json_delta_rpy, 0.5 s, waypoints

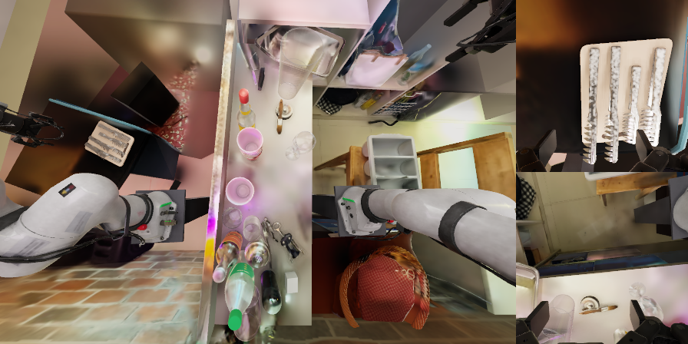R 376 -412 637, 2 10 -99, -98 17 0, 90. L 347 977 196, -6 -19 -98, 90 -43 3, 87. Camera 58 22 905, 13 -3 -99, -2 -100 3

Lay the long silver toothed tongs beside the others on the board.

{"right": {"position": {"x": 0.3, "y": 0.1, "z": -0.2}, "rotation": {"roll": 0.1, "pitch": 0.1, "yaw": 0.4}}, "left": {"position": {"x": -12.9, "y": -8.1, "z": 18.4}, "rotation": {"roll": 0.0, "pitch": 2.0, "yaw": -1.4}, "grip": 0.99}}
